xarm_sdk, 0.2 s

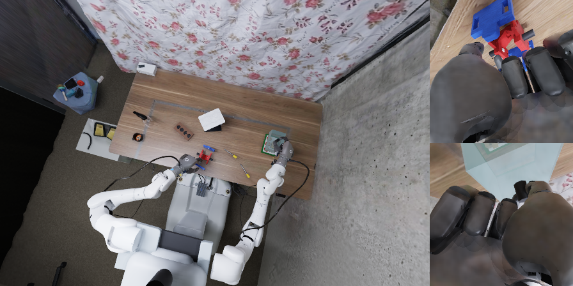R 651 -408 166, 53 37 -77, -59 81 -2, 16, tips -25 -157 232, -23 -181 231, 0 -139 141, 17 -145 132, 34 -150 121. L 372 41 116, -4 -30 -95, 100 -6 -3, 25, tips -40 151 233, -40 186 233, -8 139 139, 10 147 132, 30 150 125. Camera 310 -83 1305, 19 5 -98, 25 -97 0
right.set_servo_cartesian([651.1, -407.7, 166.1, -178.2, 39.9, -142.5])
right.set_gripper_position(140)
right.move_thumb(-24.6, -157.1, 231.8)
right.move_index(-23.0, -180.6, 231.2)
right.move_middle(-0.3, -138.9, 141.4)
right.move_ring(17.4, -144.6, 131.6)
right.move_little(34.0, -149.8, 121.2)
left.set_servo_cartesian([372.1, 40.5, 116.2, -178.4, 17.5, 86.9])
left.set_gripper_position(217)
left.move_thumb(-40.3, 151.0, 233.3)
left.move_index(-40.1, 186.1, 233.0)
left.move_middle(-8.4, 139.1, 139.3)
left.move_ring(9.9, 146.7, 132.5)
left.move_little(30.1, 149.7, 124.9)

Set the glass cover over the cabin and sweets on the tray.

right.set_servo_cartesian([651.3, -407.8, 157.6, -178.3, 39.9, -142.6])
right.set_gripper_position(0)
left.set_servo_cartesian([372.2, 40.3, 116.4, -178.4, 17.5, 86.9])
left.set_gripper_position(215)
left.move_index(-40.2, 186.2, 233.0)
left.move_middle(-8.4, 139.1, 139.4)
